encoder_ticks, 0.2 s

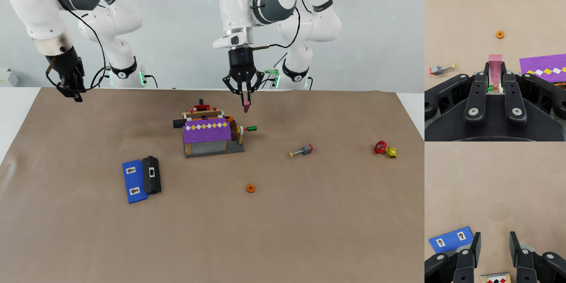R joints 26 -24 -24 -128 -9 106 99, 441 -413 253, 0 0 -100, -100 2 0, 39. L joints -11 -22 -36 -138 31 139 -66, 439 103 227, 62 16 -77, 7 -99 -14, 18. Camera 1073 -34 853, -60 3 -80, 2 100 3
2339,1778,1778,588,1951,3255,3170,39,1925,1796,1636,479,2406,3625,1294,18

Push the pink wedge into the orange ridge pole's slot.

2339,1778,1778,588,1951,3255,3170,38,1974,1735,1531,449,2525,3674,1072,0
